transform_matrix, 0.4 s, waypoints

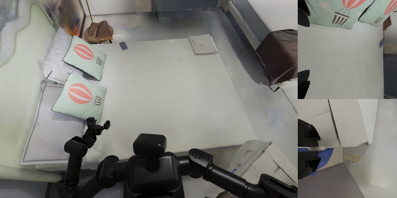R -160 -763 376, 55 -7 -83, -81 -29 -51, 8. L 408 358 279, 81 -15 -57, -16 -99 3, 82. Camera -92 15 1394, 51 -3 -86, -8 -100 -2
right matrix: 0.202 -0.809 0.552 -0.160 -0.956 -0.286 -0.069 -0.763 0.214 -0.514 -0.831 0.376; gripper: 0.008
left matrix: 0.570 -0.156 0.807 0.408 -0.064 -0.987 -0.145 0.358 0.819 0.031 -0.573 0.279; gripper: 0.082

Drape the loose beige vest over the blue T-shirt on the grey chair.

right matrix: 0.193 -0.800 0.568 -0.158 -0.960 -0.275 -0.060 -0.760 0.204 -0.534 -0.821 0.361; gripper: 0.000
left matrix: 0.572 -0.157 0.805 0.408 -0.064 -0.987 -0.147 0.358 0.818 0.032 -0.575 0.279
